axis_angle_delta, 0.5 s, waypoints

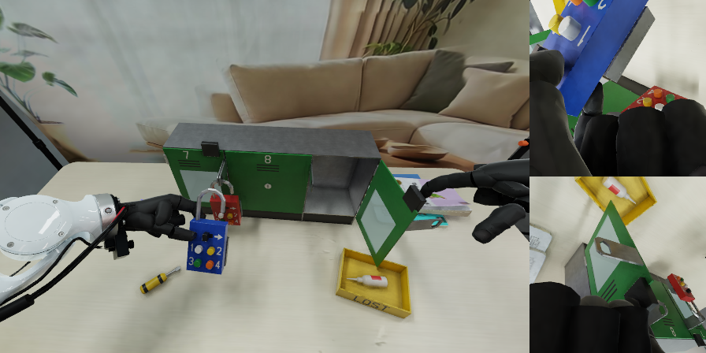R 380 -335 290, -32 59 -74, -93 -5 37, 93, tips -49 -92 204, -44 -210 196, -20 -127 109, -5 -129 101, 11 -124 92. L 412 127 217, -28 -93 -25, 78 -6 -62, 21, tips -21 121 189, -25 152 183, -34 122 110, -15 126 105, -3 128 97. Camera 161 -12 613, 71 1 -70, 0 -100 -1

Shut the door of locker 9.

right position: 0.1 6.3 0.0; rotation: -0.73 0.03 0.68 0.3; gripper: 9.5; thumb: 0.0 0.0 0.0; index: 0.0 0.0 0.0
left position: 0.0 0.0 0.0; rotation: -0.62 0.78 -0.01 0.1; gripper: 0.0; thumb: 0.0 0.0 0.0; index: 0.0 0.0 0.0; ring: 0.0 0.0 0.0
